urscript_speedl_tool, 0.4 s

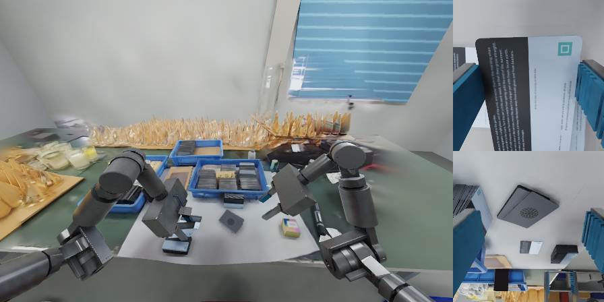R 139 450 337, -56 83 3, -3 1 -100, 61. L -137 483 282, 27 96 1, -8 3 -100, 53. Base. Camera 561, 0 53 85, 100 0 0

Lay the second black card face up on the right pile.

speedl(in_tool([-0.045, -0.015, 0.008, -0.01, -0.34, -0.02]), a=5) # right
rq_move(43) # right
speedl(in_tool([0.038, -0.038, -0.030, 0.03, 0.41, -0.03]), a=5) # left
rq_move(87) # left
set_base([0.000, 0.000, 0.000])
